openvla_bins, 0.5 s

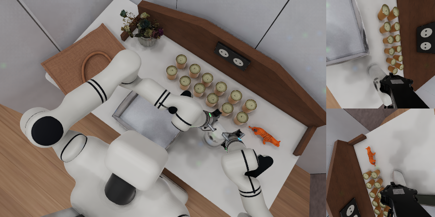R 263 109 960, 16 -9 98, -71 68 17, 0. L 207 44 978, 44 8 89, 67 -69 -27, 0. Camera 1118, -1 -27 -96

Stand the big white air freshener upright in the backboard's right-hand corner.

140 141 126 124 133 129 0 118 116 132 132 125 128 0
